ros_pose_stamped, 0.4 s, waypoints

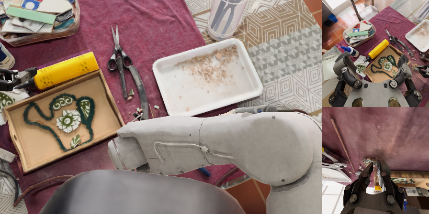R 328 72 21, 15 10 -98, -53 85 0, 11. L 462 355 267, 81 -19 -55, -24 -97 -2, 120. Camera 163 -22 932, 32 3 -95, 10 -99 0
right_pose: {position: {x: 0.3280, y: 0.0719, z: 0.0211}, orientation: {x: -0.276, y: 0.957, z: 0.026, w: 0.087}}
right_gripper: {position: 0.0111}
left_pose: {position: {x: 0.4620, y: 0.3554, z: 0.2675}, orientation: {x: 0.874, y: -0.110, z: 0.471, w: 0.048}}
left_gripper: {position: 0.1202}

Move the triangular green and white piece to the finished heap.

right_pose: {position: {x: 0.3282, y: 0.0718, z: 0.0208}, orientation: {x: -0.272, y: 0.958, z: 0.023, w: 0.084}}
right_gripper: {position: 0.0261}
